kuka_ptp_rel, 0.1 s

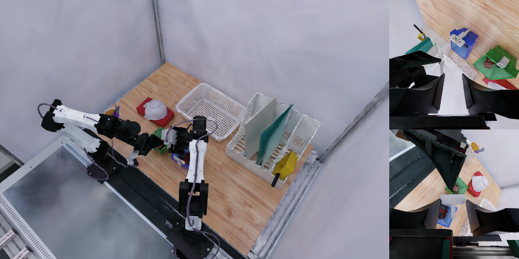R joints 34 92 82 -57 -57 -92, 227 1 232, -30 81 -50, 73 53 43, 65. L joints -62 56 48 -33 -3 107, 188 51 212, 39 -62 -68, -6 72 -70, 42. Camera -169 -454 1235, 43 35 -84, 63 -78 0

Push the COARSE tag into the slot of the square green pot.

R: PTP_REL {A1 0.04, A2 0.25, A3 0.06, A4 -0.09, A5 -0.32, A6 -0.01}
R: GRIP(23.7)
L: PTP_REL {A1 0.03, A2 1.12, A3 0.31, A4 0.72, A5 -0.05, A6 0.09}
L: GRIP(42.5)
